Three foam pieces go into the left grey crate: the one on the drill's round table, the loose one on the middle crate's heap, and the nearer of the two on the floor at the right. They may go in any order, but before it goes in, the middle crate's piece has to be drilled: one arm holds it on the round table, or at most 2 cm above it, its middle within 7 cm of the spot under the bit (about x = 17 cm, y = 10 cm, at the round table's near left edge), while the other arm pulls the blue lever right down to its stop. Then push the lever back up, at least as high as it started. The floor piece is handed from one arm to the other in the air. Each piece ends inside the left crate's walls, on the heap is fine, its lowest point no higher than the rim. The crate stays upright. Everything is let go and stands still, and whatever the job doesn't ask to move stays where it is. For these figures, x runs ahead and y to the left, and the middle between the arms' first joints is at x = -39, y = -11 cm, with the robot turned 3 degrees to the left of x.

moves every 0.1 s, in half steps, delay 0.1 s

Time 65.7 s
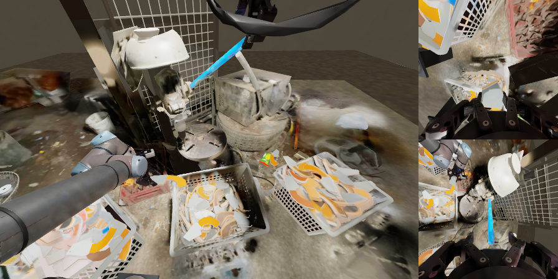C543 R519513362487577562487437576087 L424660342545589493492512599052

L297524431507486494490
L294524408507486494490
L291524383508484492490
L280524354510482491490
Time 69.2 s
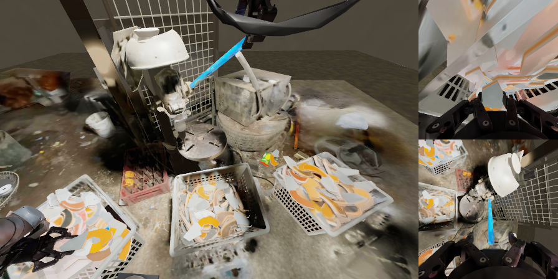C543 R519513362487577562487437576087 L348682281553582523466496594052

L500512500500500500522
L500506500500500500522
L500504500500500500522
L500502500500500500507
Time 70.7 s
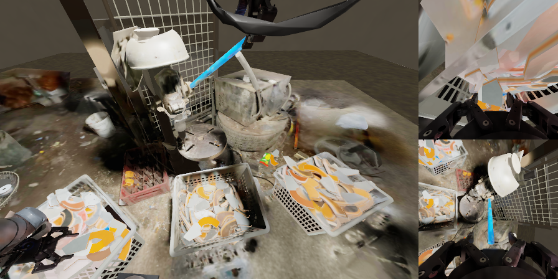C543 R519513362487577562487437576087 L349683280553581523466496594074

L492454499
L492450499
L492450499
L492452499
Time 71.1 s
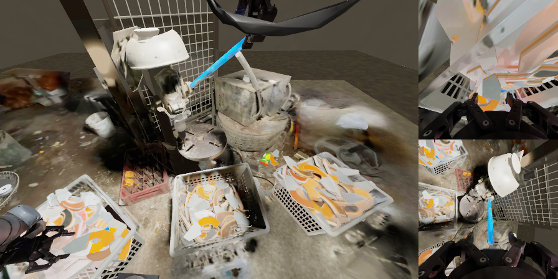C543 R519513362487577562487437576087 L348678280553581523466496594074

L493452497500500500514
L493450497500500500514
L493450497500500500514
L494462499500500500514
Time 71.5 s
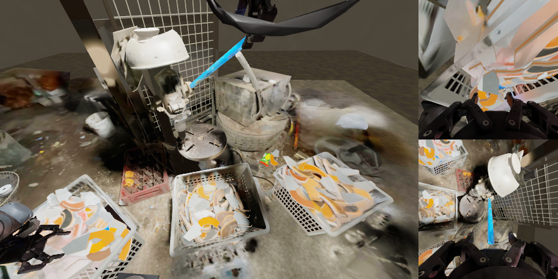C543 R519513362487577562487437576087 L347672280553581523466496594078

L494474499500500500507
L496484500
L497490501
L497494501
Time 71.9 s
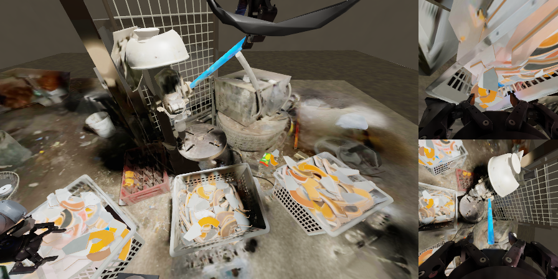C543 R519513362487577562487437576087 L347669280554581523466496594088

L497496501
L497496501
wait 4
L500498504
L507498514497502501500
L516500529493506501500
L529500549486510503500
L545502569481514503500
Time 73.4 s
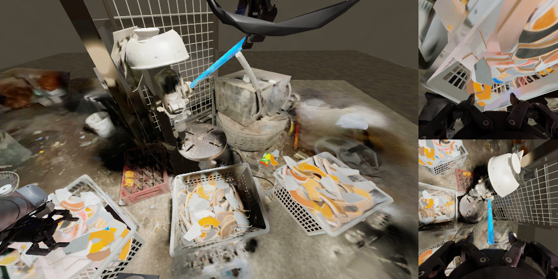C543 R519513362487577562487437576087 L354668291553584510473506596088

L630502629465528520500
L646500632465530526500
L665500629467530532500
L680498622470530535500
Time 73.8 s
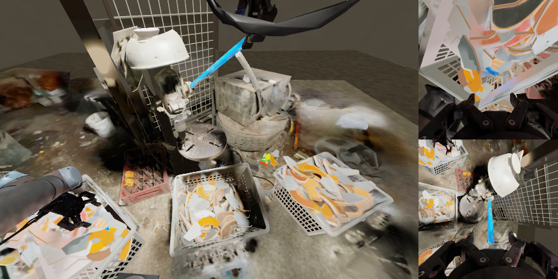C543 R519513362487577562487437576087 L368668306547588491484518597088

L693498613475530539500
L705496600480530542500
L715494587486530544500
L719494572490528544500
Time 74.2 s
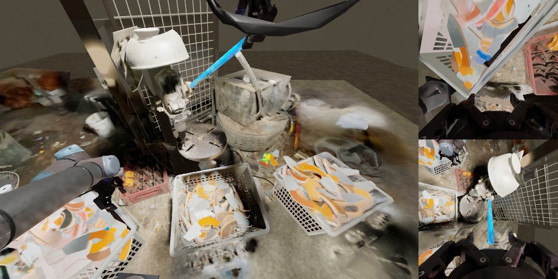C543 R519513362487577562487437576087 L391668321530592476493528596088

L721492557497526542500
L721492542502526540500
L715490526508524538500
L706490512511522535500
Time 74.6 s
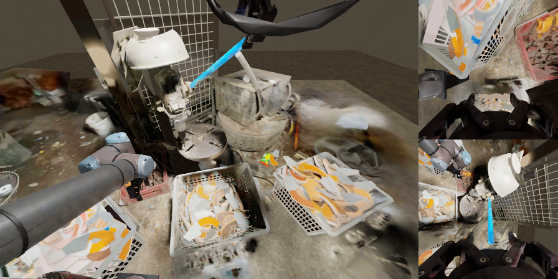C543 R519513362487577562487437576087 L417667329510595471498530595088

L694490500513520531500
L676490490515518526500
L657490484515516521500
L633490483514514517500
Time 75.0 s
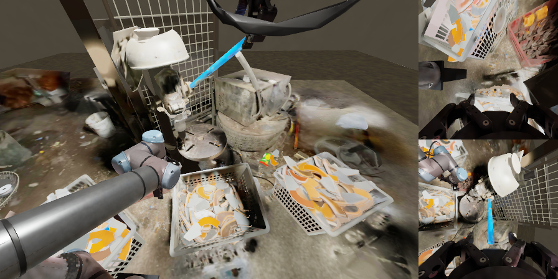C543 R519513362487577562487437576087 L440666330495597475503525597088

L606492482512510512500
L576494485509508508500
L550496491507504505500
L528498495
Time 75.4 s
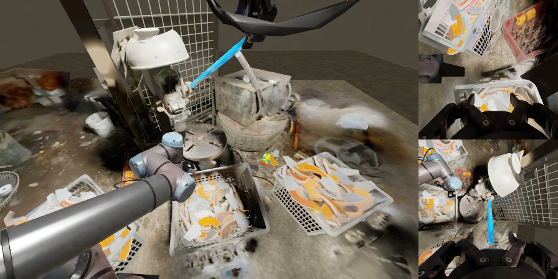C543 R519513362487577562487437576087 L454665328488597480507520598088

L514500497
L507500499
L504500500
hold
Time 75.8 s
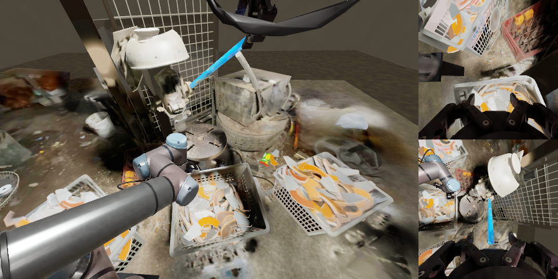C543 R519513362487577562487437576087 L456664327487597482507519598088

hold
hold
L512510498501502503500
L544532493504506506500
L592562483511510511500
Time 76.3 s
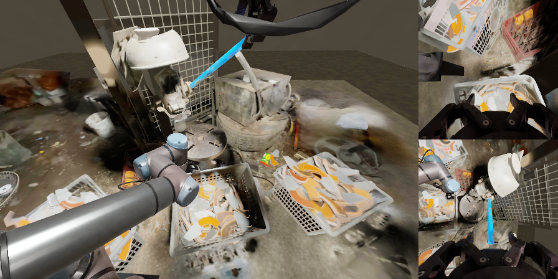C543 R519513362487577562487437576087 L457664327487598482507519598088

L639596464516516513500
L677624441523520516500
L698638417528524516500
L655610427523518512500
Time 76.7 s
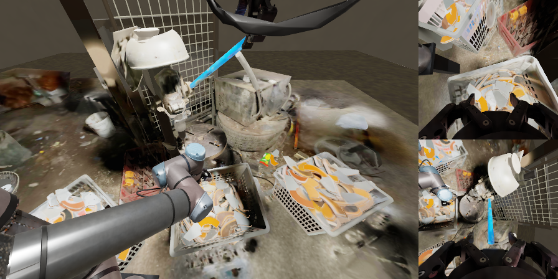C543 R519513362487577562487437576087 L472674324481598489512513598088

L644606416524518510500
L623594415521516507500
L599578425517514505500
L567556444514510504500
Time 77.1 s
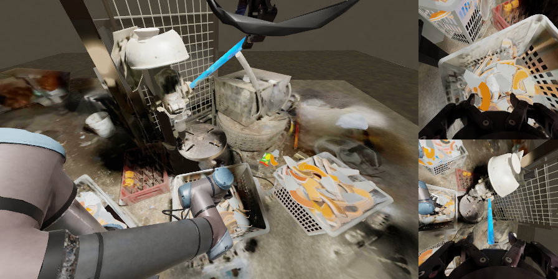C543 R519513362487577562487437576087 L491687315476597501520504598088

L539536464508506501500
L519520482
L506512492
L500508496
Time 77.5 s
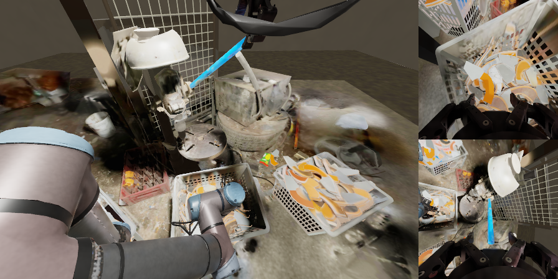C543 R519513362487577562487437576087 L498692309476597506523499597088

L497506497
L496504498
L496504498
L496502498
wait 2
L496514500499500502470
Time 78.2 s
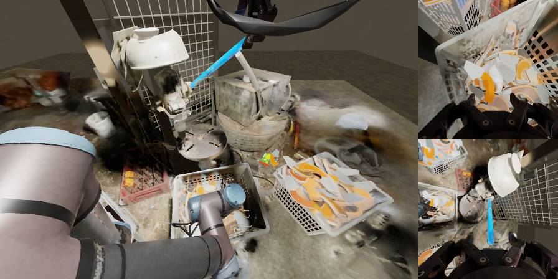C543 R519513362487577562487437576087 L498693309476597506523499597088

L493524501499500502470
L493530501500500500470
L493536501
L490540502500500500479
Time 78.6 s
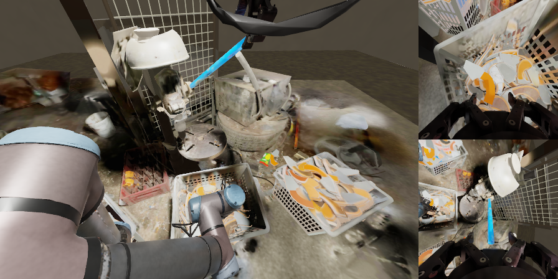C543 R519513362487577562487437576087 L498695309476597506523499597072

L490544502500500500494
L490548502
L490544502
L490546502
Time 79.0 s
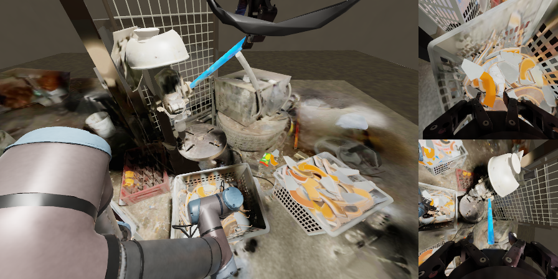C543 R519513362487577562487437576087 L497700309476597507523499597058

L490546502
L490548502
L491544501
L491540501
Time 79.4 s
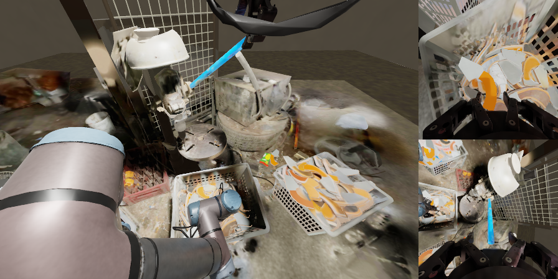C543 R519513362487577562487437576087 L496705309476597507523499597058

L491534501
L491532501
L493524501502500501460
L495516502502500501460
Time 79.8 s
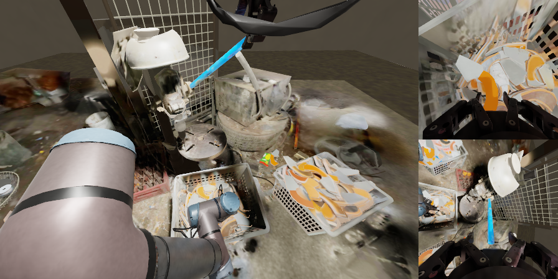C543 R519513362487577562487437576087 L496710309476597507523499597058

L497510501500500500460
L497504501
L498502499500500500460
L498502499500500500466
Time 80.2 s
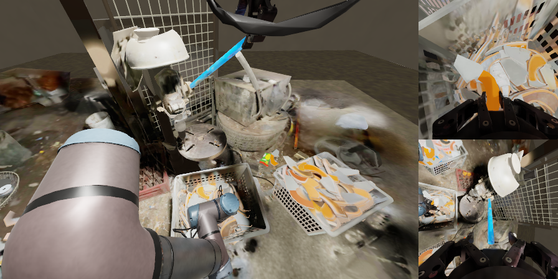C543 R519513362487577562487437576087 L495711309476597507523499597035

L498502499500500500465
L498502499500500500465
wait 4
L497488501
L499476502
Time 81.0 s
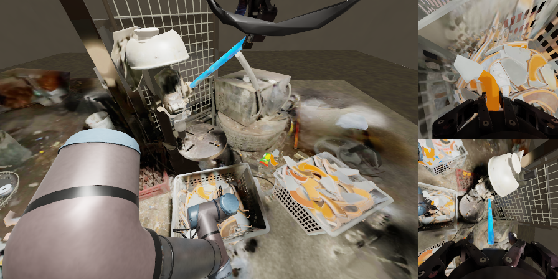C543 R519513362487577562487437576087 L495711309476597507523498597036

L499464502
L502462501
L504458502
L504454502
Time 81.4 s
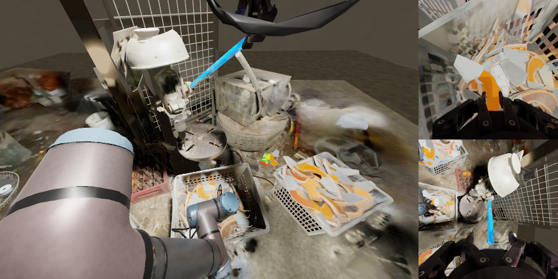C543 R519513362487577562487437576087 L495708309475597507523499597036

L504452502
L504456502
L504468502
L504478502
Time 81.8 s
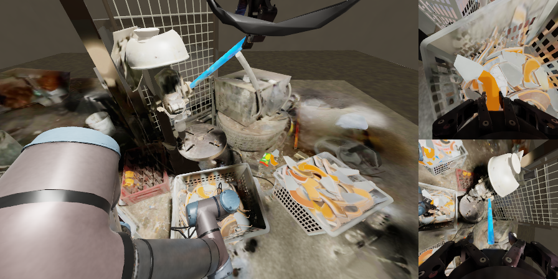C543 R519513362487577562487437576087 L495703309475597507523499597035

L504486502
L504492502
L504494502
L504496502
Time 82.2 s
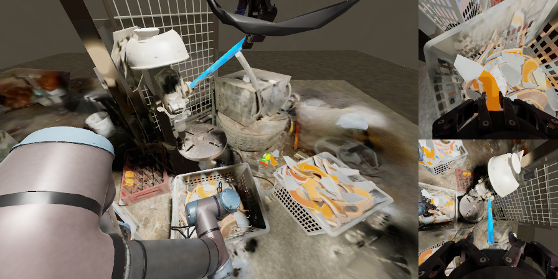C543 R519513362487577562487437576087 L495702309475597507523499597035

L504496502
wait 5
L501498503500502500490
L507492505498508499490
L512480512497516497490
L520466519498526495490
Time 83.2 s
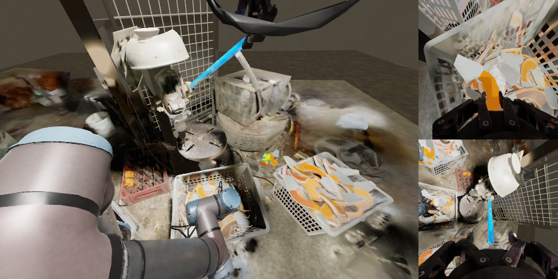C543 R519513362487577562487437576087 L495701309476597507524499597035

L526450526497536492490
L533434536496546490490
L537418542496556490490
L541404548497564488490
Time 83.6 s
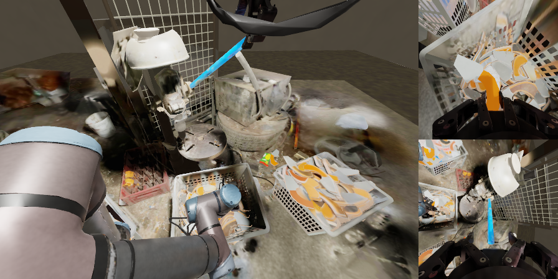C543 R519513362487577562487437576087 L498695312480598509537499593035

L541390552499570487490
L539378556501576487490
L537368557505580489490
L531360559507582490490
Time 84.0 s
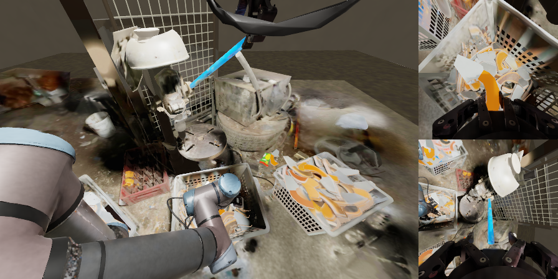C543 R519513362487577562487437576087 L504683318489599512562498579035

L525356559508582491490
L520354556512582492490
L512354553514580493490
L507356549516578494490
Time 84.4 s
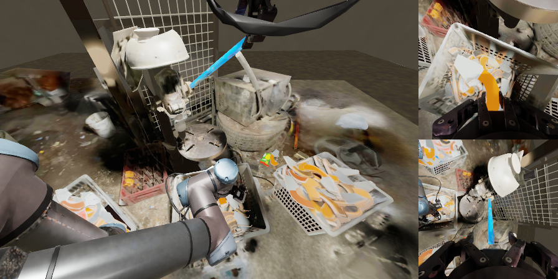C543 R519513362487577562487437576087 L507666325498598518584492553035

L503362545517572496490
L498372540516566498490
L494386534516558498490
L492402529515550500490
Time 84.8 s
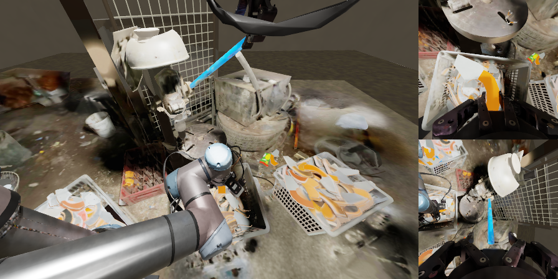C543 R519513362487577562487437576087 L508649331507597523596488524035

L492420523513540501490
L493442517509530499490
L495462511506518501490
L497480507504510500490
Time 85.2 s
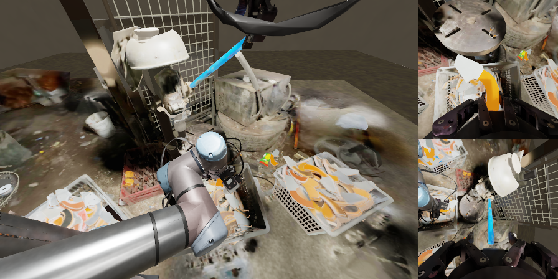C543 R519513362487577562487437576087 L507639334511596527599487506035

L498490504
L499496502
hold
hold
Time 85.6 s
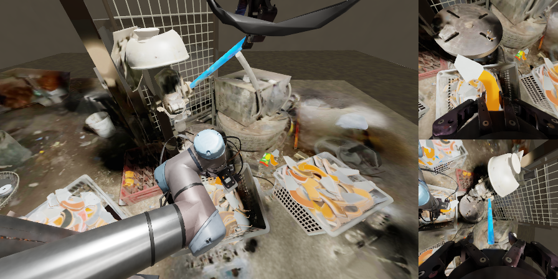C543 R519513362487577562487437576087 L507637334512595528599487502035

hold
L480510526498504510490
L443530572497510527490
L422540595494512534490
L432536584496510531490
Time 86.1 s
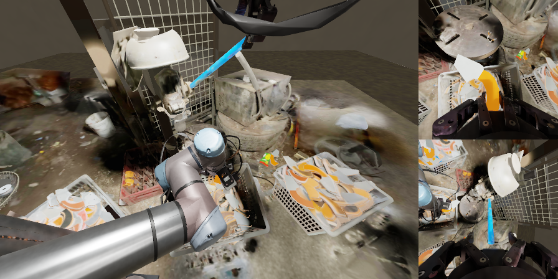C543 R519513362487577562487437576087 L505638337509596527600490501035

L451528559495508522490
L471516533496504514490
L486510518497502507490
L492506508
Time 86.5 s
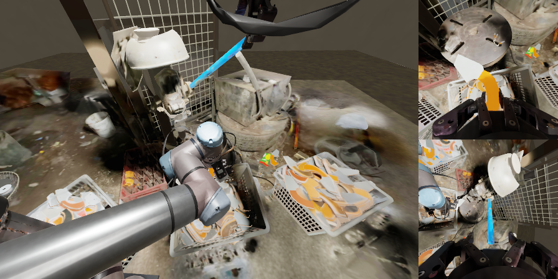C543 R519513362487577562487437576087 L498641346500597526600501497035

L497504503
hold
hold
hold
R499510508500500500462 L492504508
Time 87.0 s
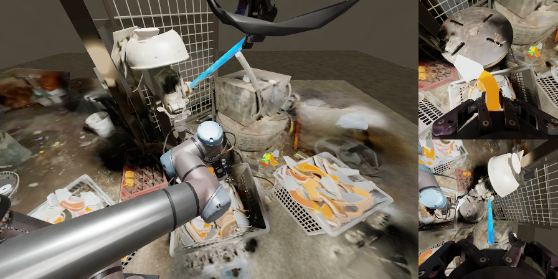C543 R519513362487577562487437576087 L497641346499597525600502497035

R496520516500500500462 L486506513
R495528522500500500462 L481506520
R494530524 L481506520
R494530524500500500473 L475506524
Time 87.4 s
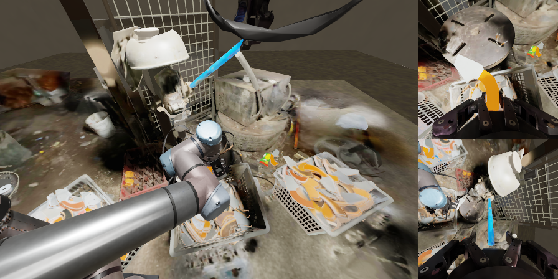C543 R519515364487577562487437576069 L496642348499597525600502497035

R494530524500502500487 L474508526
R494528524 L471508527
R494528524 L471510527
R495528522 L472510525
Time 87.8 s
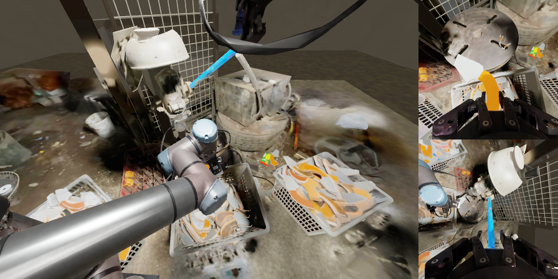C543 R518518366488577562487437576049 L493643351499597525600502497035

R496526520 L474508521
R497522518 L476508520
R496518514 L480506516
R497516512 L483506514
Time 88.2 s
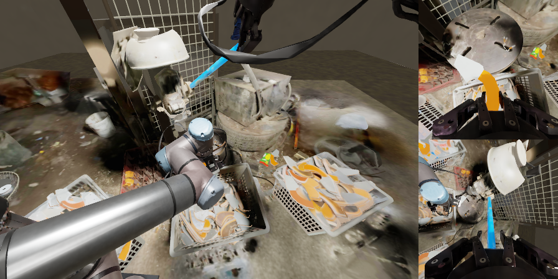C543 R518521369488577562487437576049 L490643354499597525600502497035

R495514511 L484506513
R496512509 L484506513
R496512509 L486506512
R499510508 L486506512
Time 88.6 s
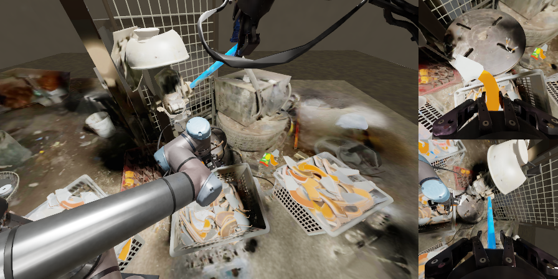C543 R517522370488577562487437576049 L488644355499597525600502497035

R499510508 L487506510
R499508508 L488506508
R499508508 L490504509
R498508506 L491504507
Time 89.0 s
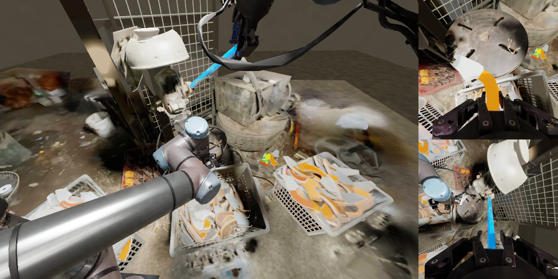C543 R517523371488577562487437576049 L486644357499597525600502497035

R498508506 L491504507
R498508506 L493504506
R498506504 L493504506
R498506504 L496502505
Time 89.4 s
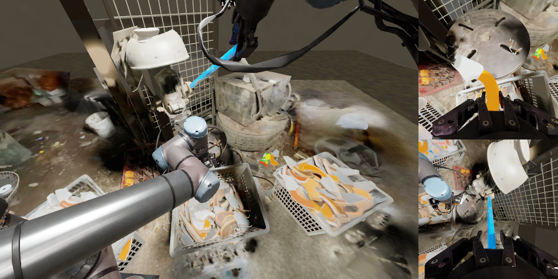C543 R517524371488577562487437576049 L485645357499597525600502497035

R498504504498500499481 L496502505
R499504502498500499481 L496502505
R499502502498500499481 L496502505
L496502505
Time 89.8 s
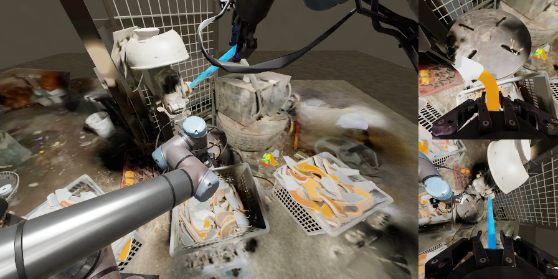C543 R517525372488578562487437577045 L484645358499597525600502497035

R500500500500500500491 L496502505
L496502505
L493502506
L494502504
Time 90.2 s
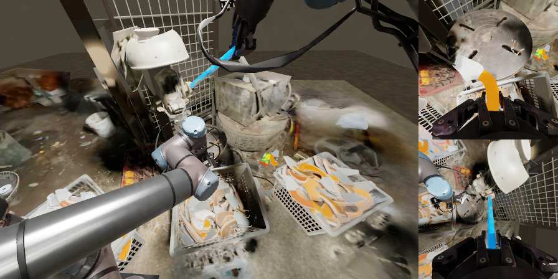C543 R517525372488578562487437577031 L484645359499597525600502497035

L496502505
hold
hold
hold
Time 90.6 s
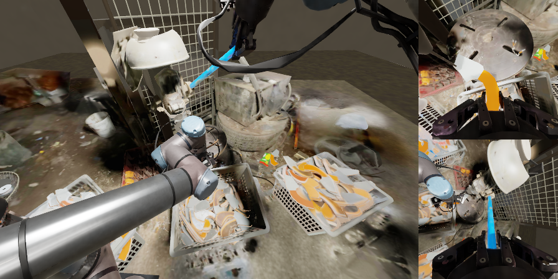C543 R517525372488578562487437577031 L483645359499597525600502497035

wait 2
R501504498502498501500
R502506496503498503500
R507516490508500506500
R510522487512500507500
R514530482515500511500
R515534480517500512500
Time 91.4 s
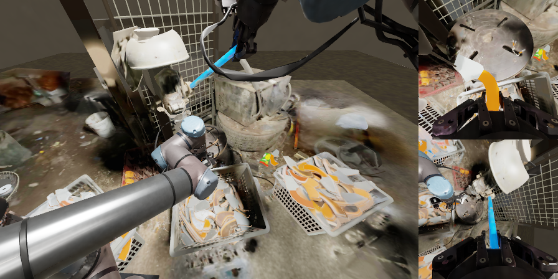C543 R517526371486576564488435575031 L483645359499597525600502497035

R516538478519500512500
R514532482515500511500
R514534482517500512500
R513536484517500512500
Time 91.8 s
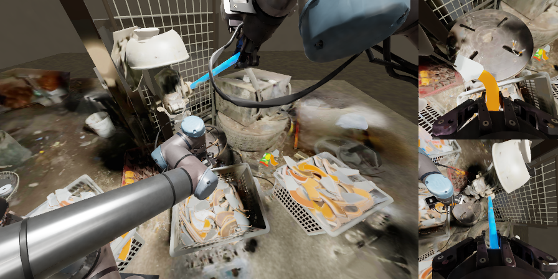C543 R519530368482570569491429570031 L483645359499597525600502497035

R514538482519500512500
R514540482519500512500
R511536485515500511500
R511536485515500511500
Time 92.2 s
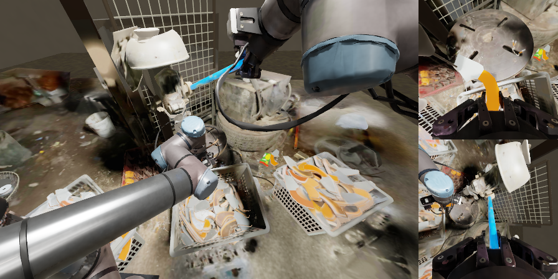C543 R521534366479564574495423564031 L483645359499597525600502497035

R510538487517500512500
R510540487517502512500
R511544485519502512500
R509538489515500511500
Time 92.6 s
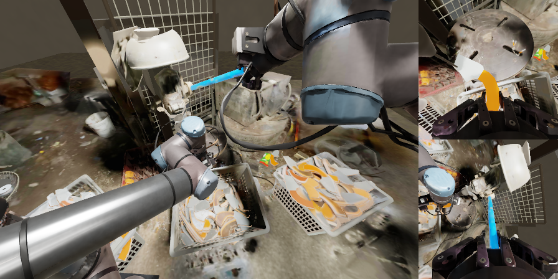C543 R522539364476557578499419559031 L483645359499597525600502497035

R509538489517500512500
R507540490517500512500
R507542490519500512500
R507546488518500514500
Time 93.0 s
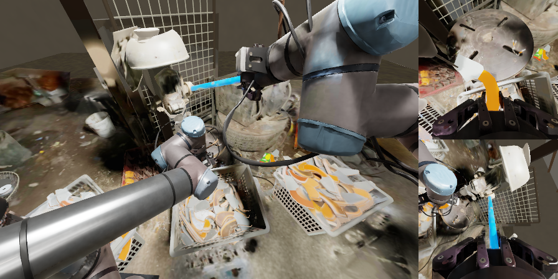C543 R523543363474550582503415553031 L483645359499597525600502497035

R506538492515500511500
R506538492515500511500
R505538493515500511500
R505542493517500512500
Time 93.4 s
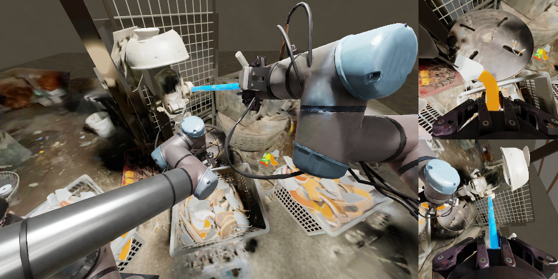C543 R523548362471543586507412546031 L483645359499597525600502497035

R505542493517500512500
R505546493519500512500
R504546495519500512500
R504548495520500515500
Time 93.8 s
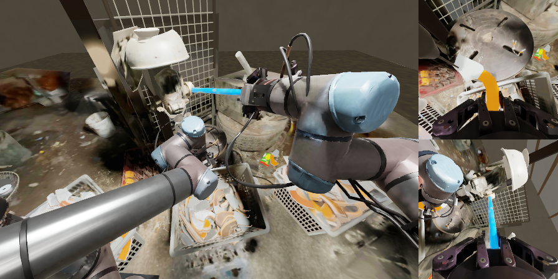C543 R524553361470535589511409540031 L483645359499597525600502497035

R503544497517500512500
R503544497516500513500
R503546499517500512500
R502548501518500514500
